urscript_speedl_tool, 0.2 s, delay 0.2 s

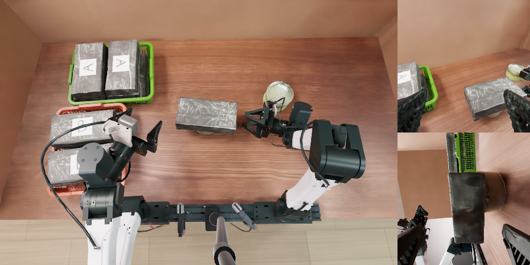R 160 807 307, -96 9 27, 8 100 -5, 88. L -164 602 235, 42 18 89, 91 -1 -42, 88. Camera 913, -2 95 31, 100 2 0

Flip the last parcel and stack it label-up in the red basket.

speedl(in_tool([0.000, 0.000, 0.000, 0.00, 0.00, 0.00]), a=5) # right
rq_move(0) # right
speedl(in_tool([0.001, -0.003, 0.001, 0.00, 0.00, 0.00]), a=5) # left
rq_move(0) # left
